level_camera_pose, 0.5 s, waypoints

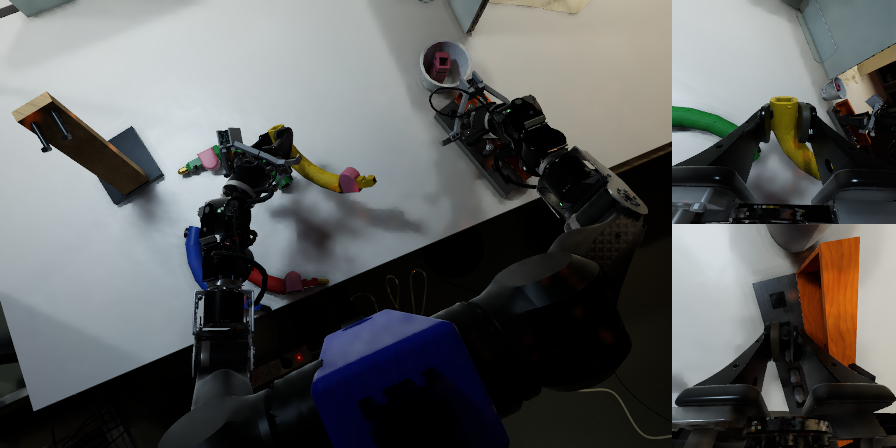R 256 880 339, -16 93 33, 90 0 44, 12. L -102 790 283, 34 44 83, 83 -56 -4, 30. Camera 919, 0 99 16, 100 0 0
R564720335484593533590500544012 L474698321534544583583444496030

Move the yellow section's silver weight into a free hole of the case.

R564720335484593533590500544024 L474698321534545583583444496000
